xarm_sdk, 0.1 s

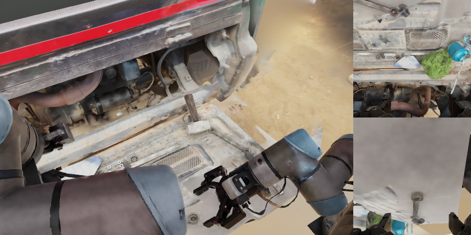R 227 87 173, 16 78 -60, -95 29 13, 88. L 374 375 442, 52 1 -85, -2 100 0, 88. Camera -5 284 880, 57 -32 -76, -48 -88 0
right.set_servo_cartesian([227.2, 86.8, 173.1, 167.7, 52.1, -116.8])
right.set_gripper_position(850)
left.set_servo_cartesian([373.5, 374.8, 442.3, 179.7, 31.6, -179.0])
left.set_gripper_position(850)

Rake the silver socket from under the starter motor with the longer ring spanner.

right.set_servo_cartesian([227.3, 89.8, 164.1, 167.7, 52.0, -117.1])
right.set_gripper_position(458)
